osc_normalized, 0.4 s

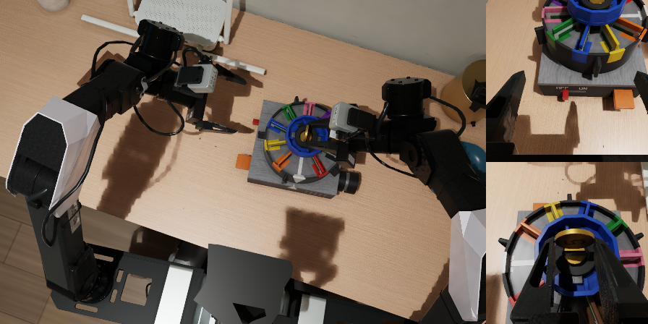R 348 -55 162, 0 86 -50, 100 0 1, 31. L 373 96 160, 5 -91 -41, -100 -4 -2, 94. Camera 99 21 929, 22 5 -98, 21 -98 0

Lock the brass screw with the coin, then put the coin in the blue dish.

[-0.002, 0.005, 0.008, 0.000, 0.000, 0.000, 0.57, 0.000, 0.000, 0.000, 0.000, 0.000, 0.000, -1.00]
